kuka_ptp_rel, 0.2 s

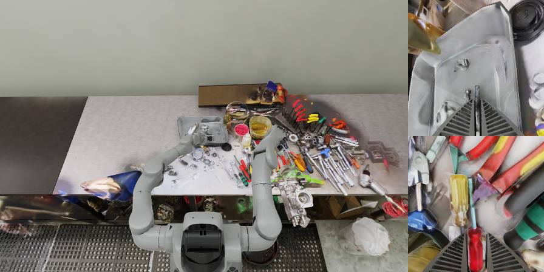R joints 44 0 142 -50 -27 -1 -42, 680 -408 26, 31 0 -95, -68 70 -22, 29. L joints -18 15 92 -53 -12 22 -26, 752 -19 30, 55 -31 -78, -82 1 -58, 7. Camera -126 -15 1429, 53 2 -84, 1 -100 -2

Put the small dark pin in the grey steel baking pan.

R: GRIP(29.2)
L: PTP_REL {A1 0.00, A2 -0.07, A3 0.00, A4 0.18, A5 0.01, A6 -0.06, A7 -0.02}
L: GRIP(0.0)
